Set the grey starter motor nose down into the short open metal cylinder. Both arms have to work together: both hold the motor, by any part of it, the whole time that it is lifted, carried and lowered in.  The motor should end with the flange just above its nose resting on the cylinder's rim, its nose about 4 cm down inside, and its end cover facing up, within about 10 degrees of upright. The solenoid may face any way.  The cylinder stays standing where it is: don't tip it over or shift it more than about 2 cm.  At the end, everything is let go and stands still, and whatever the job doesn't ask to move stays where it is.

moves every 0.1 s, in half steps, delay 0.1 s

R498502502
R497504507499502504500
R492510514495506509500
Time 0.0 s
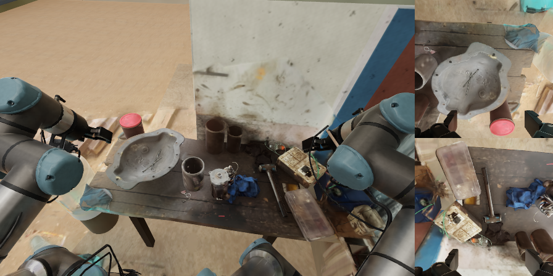C545 R592624365502588548400498507088 L409624378504588547400500509088

R486518525492510514500
R477524534487514518500
R469532546484518523500
R459540556478522526500
R450550563474526529500
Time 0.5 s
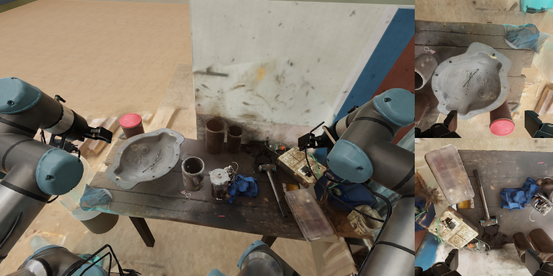C545 R589627370496591542402489514088 L409624378504588547400500509088

R437558572470530527500
R426568578466532528500
R415578582464536524500
R401586584461538521500
R389594584458538517500
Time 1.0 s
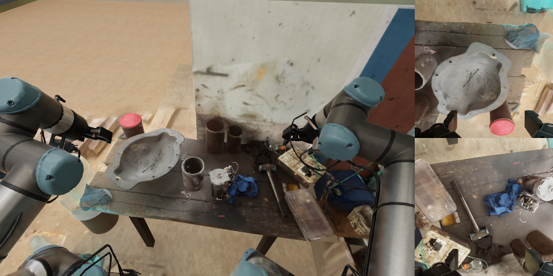C545 R580636380489595529407479531088 L409624378504588547400500509088

R378602582458540513500
R369608575457540507500
R362612568458540503500
R356614559459538497500
R353614552462536492500
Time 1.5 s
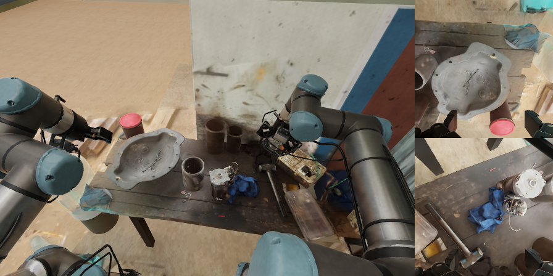C545 R562652391486599510417483554088 L409624378504588547400500509088

R355612541466534490500
R359608532469532487500
R368602525473530486500
R381592516477526486500
R396580510481522485500
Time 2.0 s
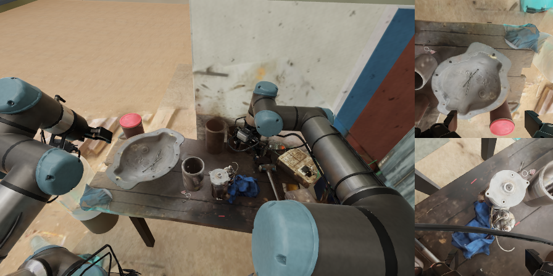C545 R539670398492599493429500570088 L409624378504588547400500509088

R416564506486516488500
R438546505490512490500
R460530503495508493500
R478516502497504496500
R488508502
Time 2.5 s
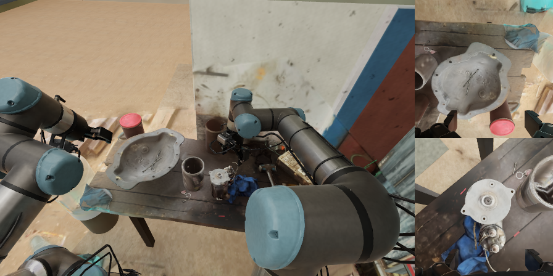C545 R529678398497599487434508575088 L409624378504588547400500509088

R494502503
R496500503
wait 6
L507504505500502500500
L530514519500510498500
L564530540499522496500
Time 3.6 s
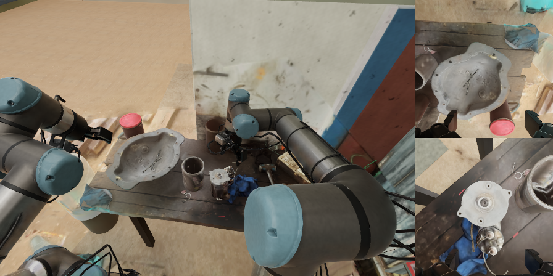C545 R528678398497599487435508575088 L410624378504588547400500509088

L608552561499536492500
L650574580500552490500
L690594589500566486500
L722614588503578483500
L680592567502562487500
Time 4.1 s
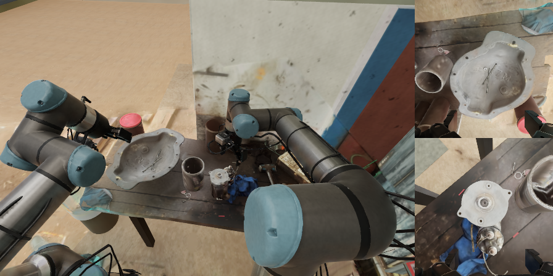C545 R528678398497599487435508575088 L427632388517588545404504529088

L694604556506570485500
L708616540507576485500
L732632525511586480500
L685608513509570484500
L690612496511574482500
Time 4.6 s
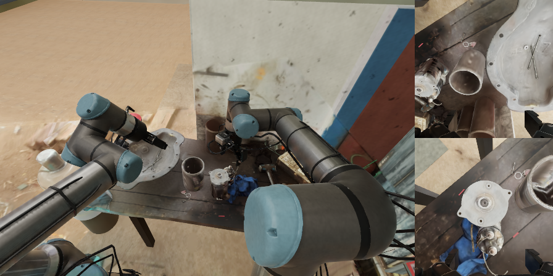C545 R528678398497599487435508575088 L462651397543583534426511567088

L685614477513576480500
L690622457514580477500
L683622442516582475500
L664614429516576475500
L639600425516568477500
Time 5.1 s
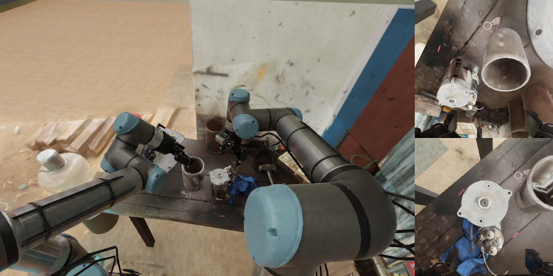C545 R528678398497599487434508575088 L489668392563576519460511591088

L608580431513556482500
L576558444510542486500
L549538463507526491500
L527522477505516493500
L514512487502508498500
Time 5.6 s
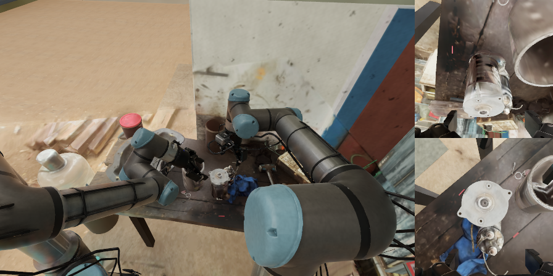C545 R528678398497599487434508575088 L503678384572569507483508598088

L507506495
L504504497
hold
hold
hold
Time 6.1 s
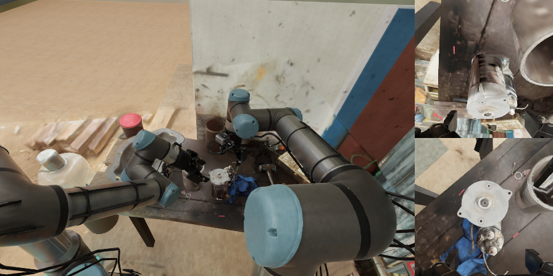C545 R528678398497599487434508575088 L504678383572569506485508599088

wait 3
R500512500 L506506501
R502524498 L514514502
R502536500 L520520501
R502544502 L525524502502500498500
R502548502 L529526501
R505550503500498498500 L529528501
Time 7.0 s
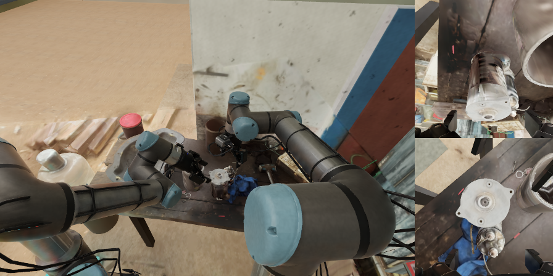C545 R528682398497599487435508575088 L506681383572569506485508599088

R502540502 L522522500
R504540501 L522522500
R502542502 L522522500
R502544502 L525524502
R502546500 L527526502
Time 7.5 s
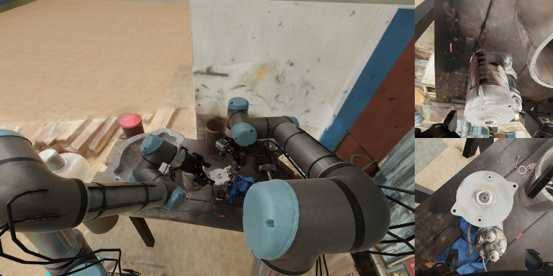C545 R529688398498599487434509575088 L510684383573568506485507599088

R500538500 L521520503
R500536498 L521520503
R500534498 L518518501
R500532498 L518518501
R499532496 L518518501
